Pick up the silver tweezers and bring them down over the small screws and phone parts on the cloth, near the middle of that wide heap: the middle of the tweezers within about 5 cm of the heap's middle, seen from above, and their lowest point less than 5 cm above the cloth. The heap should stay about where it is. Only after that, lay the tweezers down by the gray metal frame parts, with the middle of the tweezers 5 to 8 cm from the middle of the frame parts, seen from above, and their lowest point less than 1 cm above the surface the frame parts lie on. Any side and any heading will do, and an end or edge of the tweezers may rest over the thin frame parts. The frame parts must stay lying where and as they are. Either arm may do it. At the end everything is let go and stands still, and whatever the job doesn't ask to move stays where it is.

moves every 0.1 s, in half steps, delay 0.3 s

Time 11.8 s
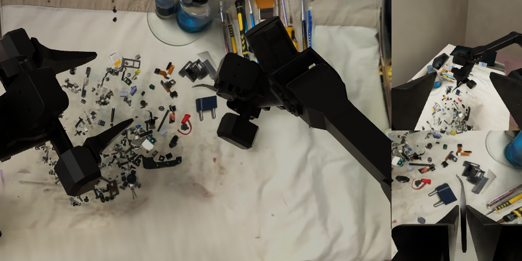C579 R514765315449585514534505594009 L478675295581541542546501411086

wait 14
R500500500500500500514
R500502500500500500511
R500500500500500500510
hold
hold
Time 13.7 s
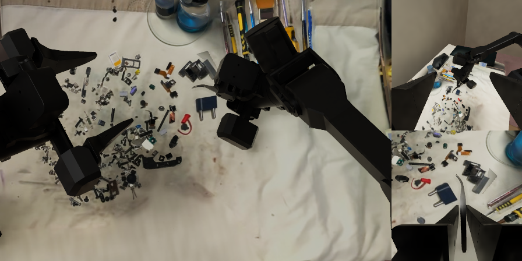C579 R514765315449585514534505594016 L478675295581541542546501411086

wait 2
R500480500
R500460500
R507432486502500500528
R517412474502500500528
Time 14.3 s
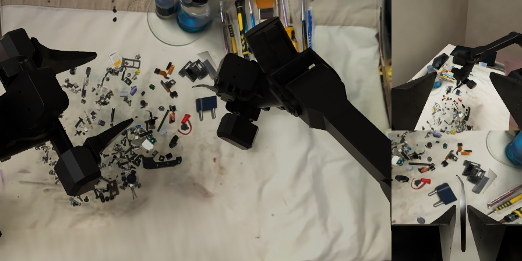C579 R514764315449585514534505594017 L478675295581541542546501411086

R525416462500500500514
R529428455
R518462472
R506488491
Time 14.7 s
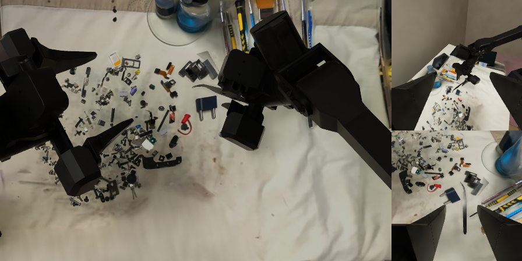C579 R515750312449585515534504594047 L478675295581541542546501411086

hold
hold
hold
hold
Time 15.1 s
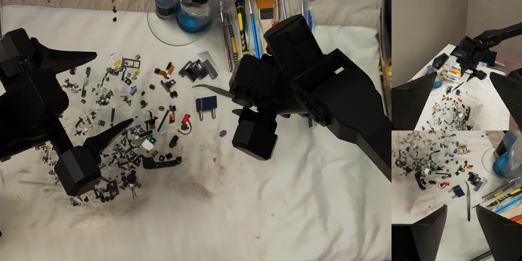C579 R518743308449585515534504594044 L478675295581541542546501411086

hold
hold
hold
hold
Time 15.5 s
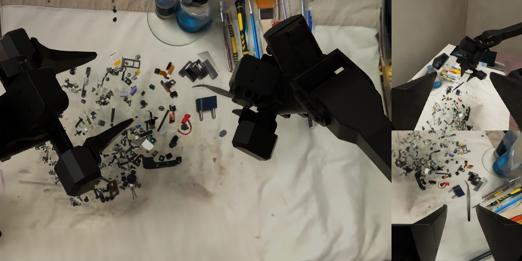C579 R518743308449585515534504594044 L478675295581541542546501411086

hold
hold
hold
hold
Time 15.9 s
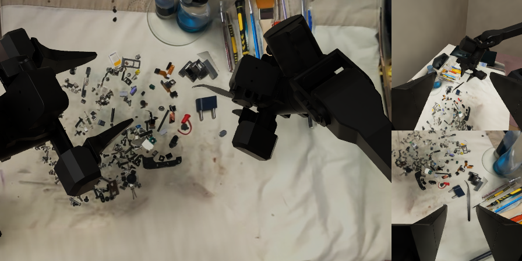C579 R518743308449585515534504594044 L478675295581541542546501411086

hold
